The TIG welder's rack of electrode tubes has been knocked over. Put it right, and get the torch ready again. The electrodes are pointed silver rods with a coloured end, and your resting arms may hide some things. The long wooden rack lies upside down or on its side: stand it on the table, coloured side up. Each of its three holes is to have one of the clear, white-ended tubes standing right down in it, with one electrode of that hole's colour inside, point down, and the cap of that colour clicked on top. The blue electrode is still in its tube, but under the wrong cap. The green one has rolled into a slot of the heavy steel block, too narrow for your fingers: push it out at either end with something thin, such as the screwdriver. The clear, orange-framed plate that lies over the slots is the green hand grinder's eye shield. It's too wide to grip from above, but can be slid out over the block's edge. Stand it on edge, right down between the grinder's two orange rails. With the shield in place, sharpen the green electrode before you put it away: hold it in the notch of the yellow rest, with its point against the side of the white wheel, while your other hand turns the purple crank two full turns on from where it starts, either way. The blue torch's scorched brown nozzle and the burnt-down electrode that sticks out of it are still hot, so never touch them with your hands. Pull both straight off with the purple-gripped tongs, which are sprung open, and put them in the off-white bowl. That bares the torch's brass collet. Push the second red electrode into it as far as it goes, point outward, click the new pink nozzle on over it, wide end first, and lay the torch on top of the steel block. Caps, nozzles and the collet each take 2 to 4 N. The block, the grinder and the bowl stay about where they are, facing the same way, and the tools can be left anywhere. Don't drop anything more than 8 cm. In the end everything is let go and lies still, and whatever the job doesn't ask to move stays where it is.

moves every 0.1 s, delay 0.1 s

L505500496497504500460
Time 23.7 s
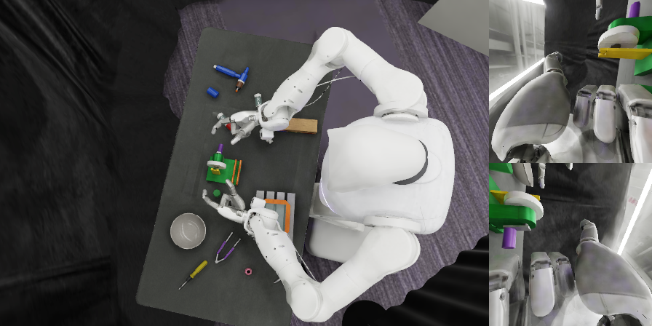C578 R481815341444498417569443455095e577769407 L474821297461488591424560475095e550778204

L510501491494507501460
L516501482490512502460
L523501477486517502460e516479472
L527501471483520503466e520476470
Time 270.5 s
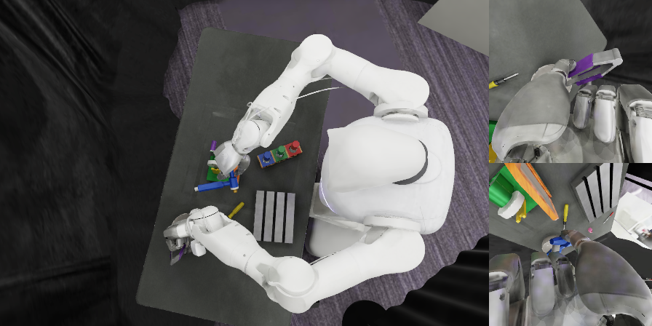C578 R489802304506598483599497515013e555756391 L442814242475570433406499534036e532737220

L535524485523499492500
L542531484527498491500
L545533482529498490500
L545534482529498490500
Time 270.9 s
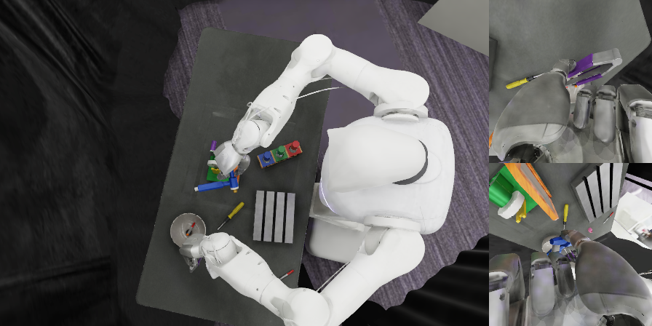C578 R489802304506598483599497515013e555756391 L458825237486592463405499532036e543739202

L540531484525498491500
L535527486522499492500
L524525491516499495500
L515525494509499497500
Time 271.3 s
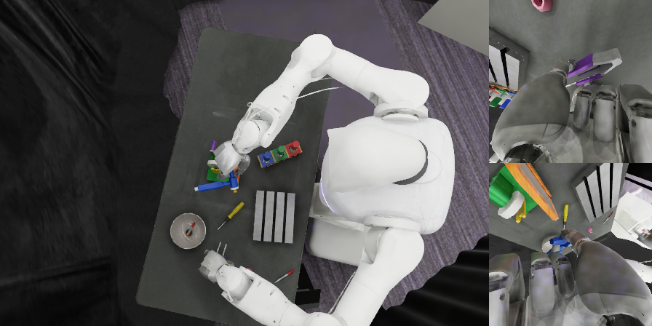C578 R489802304506598483599497515013e555756391 L474838231498600498405499530036e554745189

L508519498504500498500
L502514499
L500507501
L501502501
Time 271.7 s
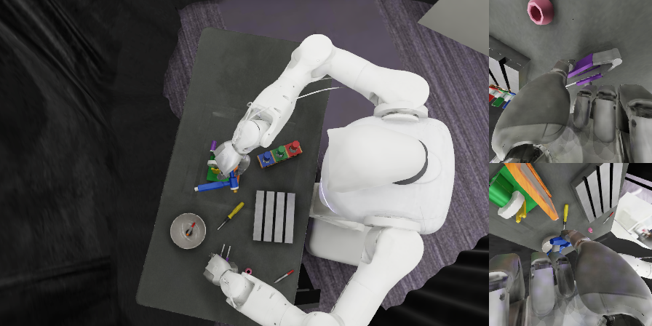C578 R489802304506598483599497515013e555756391 L476845230501600504404499529036e554748189

hold
hold
L501506502
L501512503
L501513502501500500500
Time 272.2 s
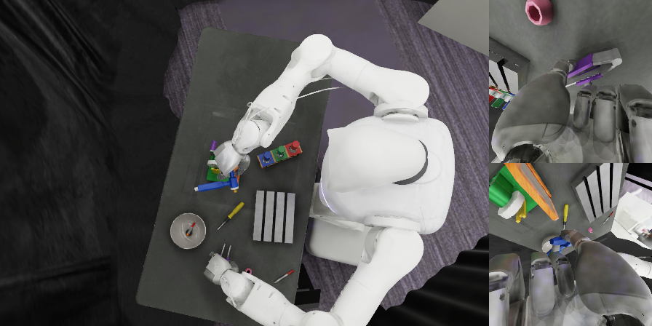C578 R489802304506598483599497515013e555756391 L477847230501600504404499529036e554749190

L500511501
L500505500
hold
hold
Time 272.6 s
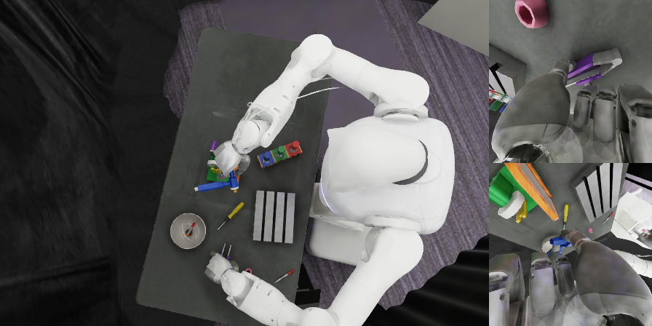C578 R489802304506598483599497515013e555756391 L477851231501600505404499529036e552751191

hold
L500500500500500500521
L500500500500500500521
L500500500500500500510
hold
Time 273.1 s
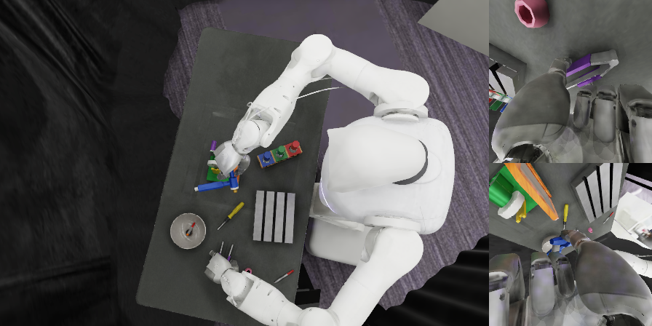C578 R489802304506598483599497515013e555756391 L477850231501600505404499529055e552751191

hold
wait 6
L500492500
L500484500
L501477499500497500500
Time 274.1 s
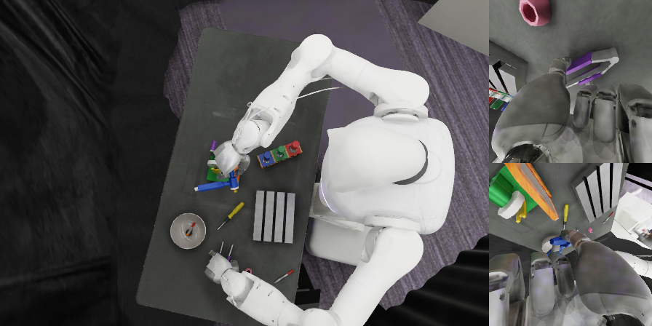C578 R489802304506598483599497515013e555756391 L477848231501600505404499529056e553750190

L502473498500495500500
L507481495499488499500
L513491494498481499500
L518496492498475498500
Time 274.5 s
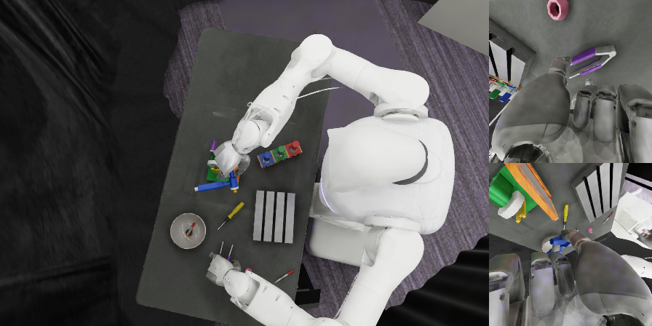C578 R489802304506598483599497515013e555756391 L479840230501600505402500520056e559747186

L520498490498471498500
L521499490498471498500
L522499491498471497500
L517500493498477498500
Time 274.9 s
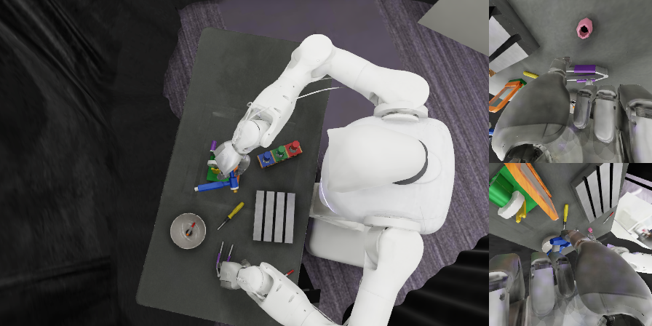C578 R489802304506598483599497515013e555756391 L488839225503600502404504473056e566746182

L513500495499484499500
L510498496499485499500
L508493486496481500500e454424548
L513491477494473500500e457430559
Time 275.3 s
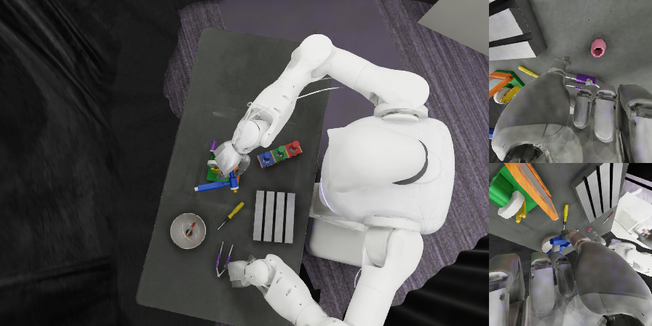C578 R489802304506598483599497515013e555756391 L495840226506600504413508450056e559735188

L517492484495471499500
L520497491496471498500
L521498492497471498500e482482538
L521498491497472498500
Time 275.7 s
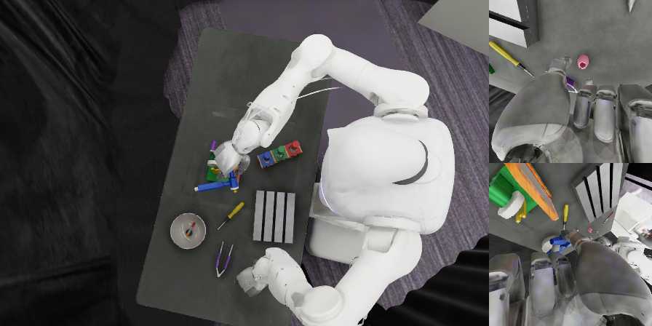C578 R489802304506598483599497515013e555756391 L503838218507600502445505417056e546716208

L521499491497471498500
L522499491498471497500e492494522
L522499491498471497500
L521499492497471498500
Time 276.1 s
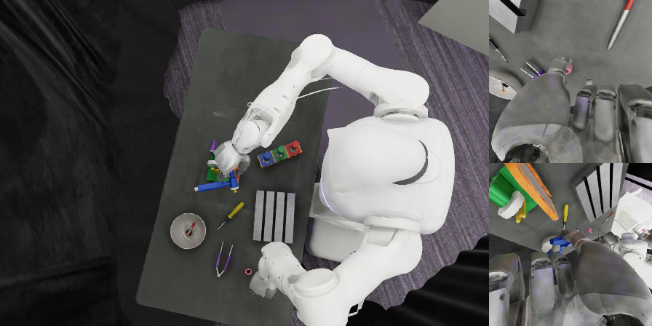C578 R489802304506598483599497515013e555756391 L514838214511599502487504401056e542712218

L521499492498471498500e496497514
L520498492498473498500
L518498492497475498500
L516500494498478498500e497500507
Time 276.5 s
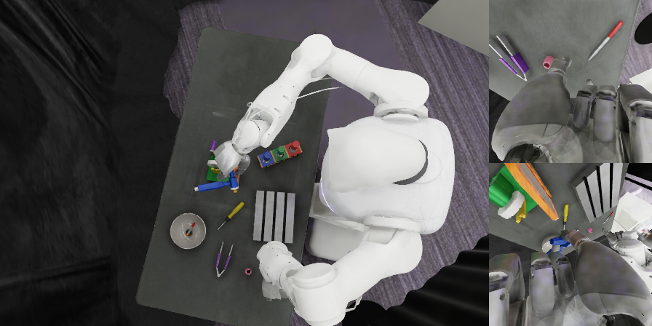C578 R489802304506598483599497515013e555756391 L524837210512599504530500405056e541711221

L514501495499482498500
L509508496499488499500
L506514497499491499500
L504514499500496499500e489509514
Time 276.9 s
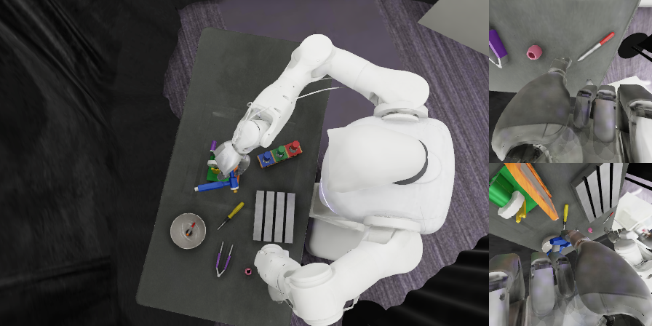C578 R489802304506598483599497515013e555756391 L529839208513599505552497415056e539713222

L502512500e489506522
L499506500
hold
hold
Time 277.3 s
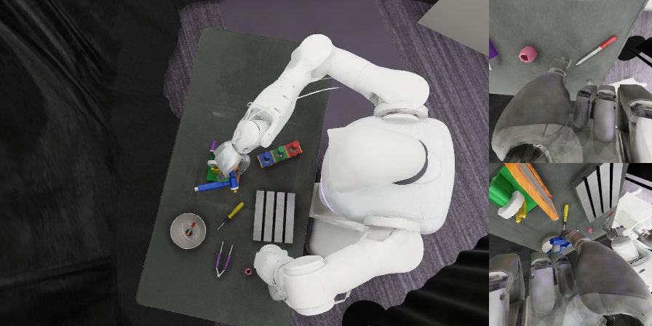C578 R489802304506598483599497515013e555756391 L530843208514599506554497416056e536717226

hold
L500508499500500500461
L500516498500501500461
L501517499500501500488
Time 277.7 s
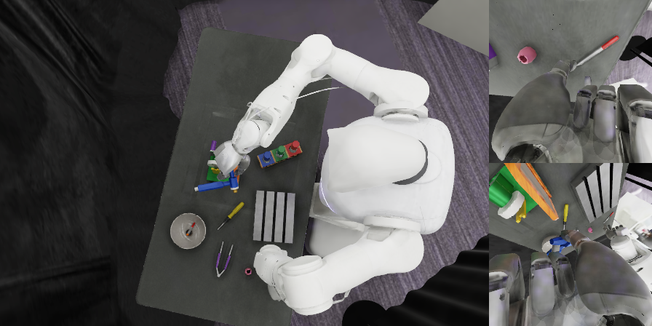C578 R489802304506598483599497515013e555756391 L530845208514599505554497416025e535718226

L501516499e490513518
L501511499e490508525
L499505500
L500503500
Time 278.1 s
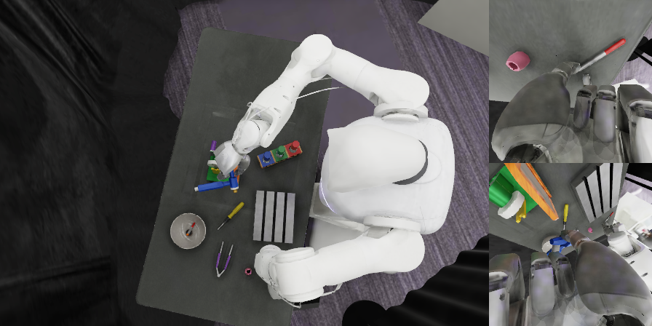C578 R489802304506598483599497515013e555756391 L530851208514599505553497415017e532723231

L500503500
L500503500e495503521
L500503500e495503524
hold
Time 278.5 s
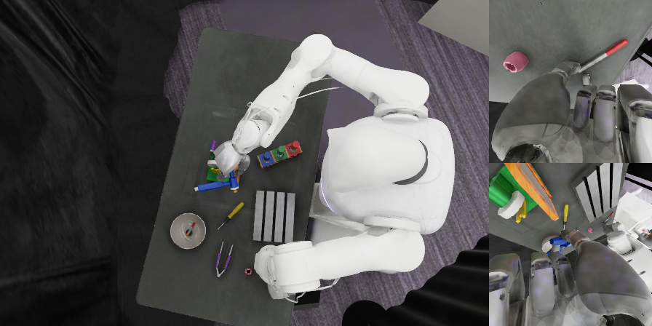C578 R489802304506598483599497515013e555756391 L530852208514599506554497416017e531725235

hold
hold
hold
L500501501501500500495
L500502501501500500495
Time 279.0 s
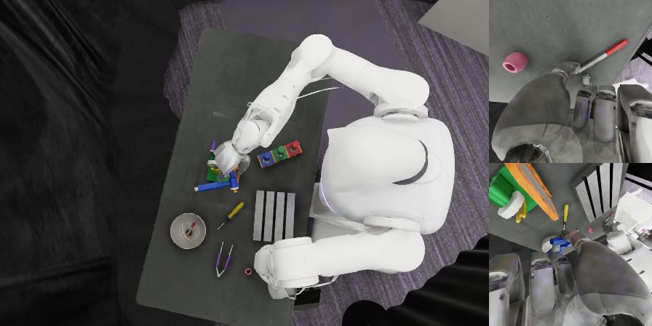C578 R489802304506598483599497515013e555756391 L530852208514599505554497416017e530725237

L500502501500500500494
L499502502500501500495e498502512
L499501501501500500495e498502513
L500501500
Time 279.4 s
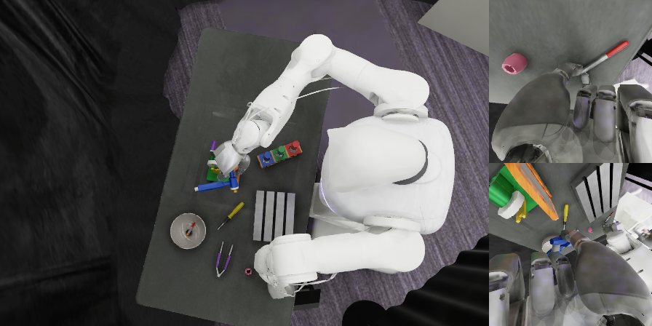C578 R489802304506598483599497515013e555756391 L530853208514599505554497416005e530726239

hold
hold
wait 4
L500501500500501500512
L500501500500501500512
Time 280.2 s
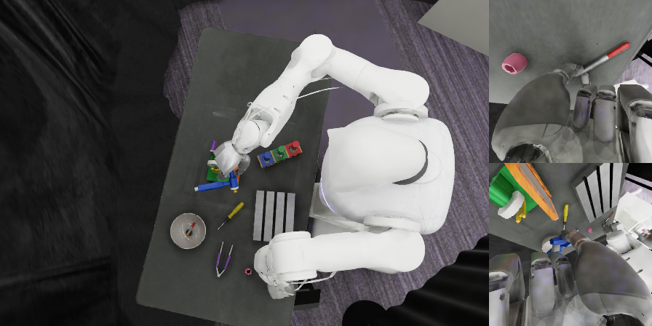C578 R489802304506598483599497515013e555756391 L530853208514599506554497416005e530726241

L500501500500500501505
hold
hold
hold
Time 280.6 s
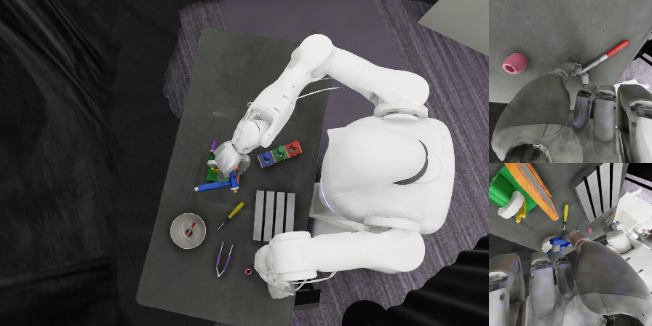C578 R489802304506598483599497515013e555756391 L530853208513599505554497416009e530726241

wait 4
L500501500500500500495
L500502500500500500495
L500502500500500500495
L500501501
hold
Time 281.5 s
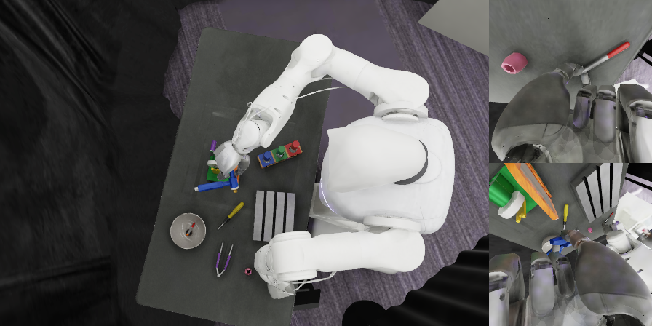C578 R489802304506598483599497515013e555756391 L530853208513599505554497416005e530726241

hold
L500501501501501500506
hold
R501502500497502500490 L500492501
R502503501494504500490 L500483501
R504505501490509500490 L500471506504503498500
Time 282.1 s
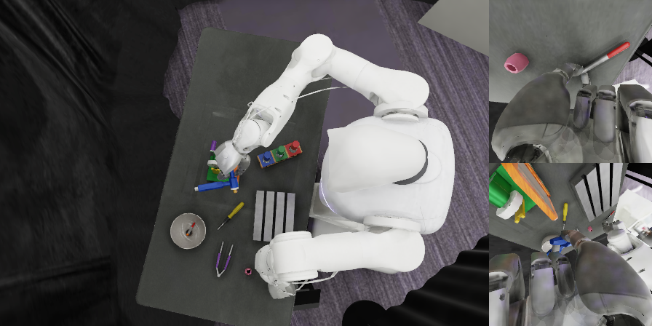C578 R490802304505598480599497514013e556758392 L530851208514599506553498416005e531723241

R505506501486513500490 L502462513508506496500
R506507502485514499490 L503454520513509495500
R506507502485514499490 L505449526517511493500
R505506502488511500490 L505448529518512492500
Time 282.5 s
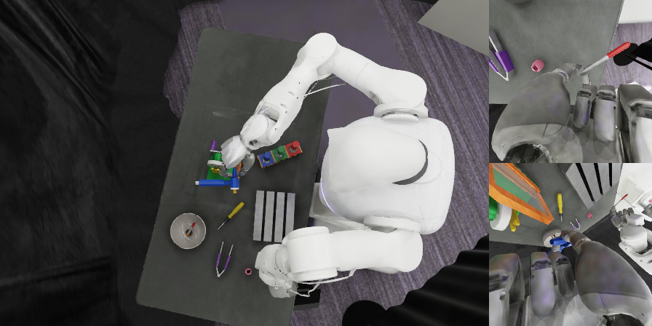C578 R491804303500591459600498495013e562764397 L532834215522595520544508411005e539707243

R504506502490509500490 L505449530519513492500
R503504501493507500490e506500505 L505455534523512493500
R502502501496504500490e502496504 L505461537526511493500e521483519
L506474537528508493500e509493503
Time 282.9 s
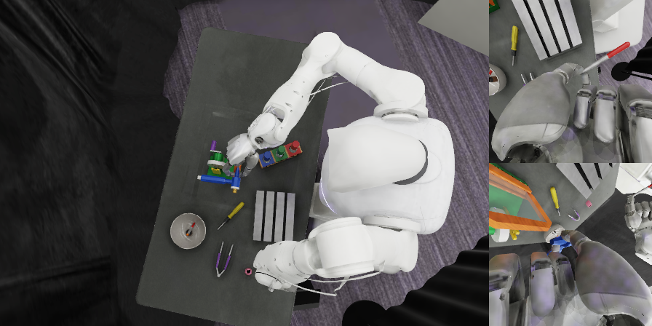C578 R493806304494585448598496483013e567768400 L534814231539580545530535411005e552692246

L505485538529506494500
L504493538530503495500
L503499538530501496500e484514481
Re497492501 L499501536530498497500e480520486
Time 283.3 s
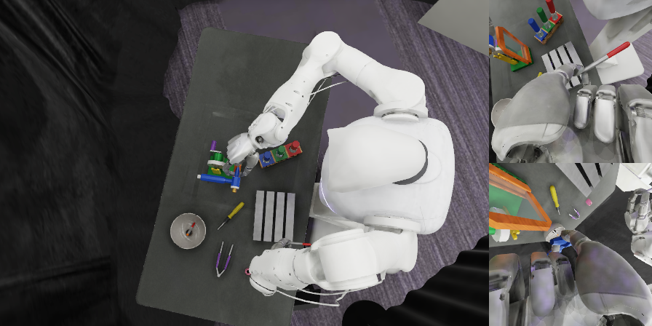C578 R493806304494585447598496482013e567767400 L536808248549550571527569433005e552693240

Re496491501 L495500534530494498500
L489500531528489500500
L483500527527485501500e488527464
L480500523525482501500
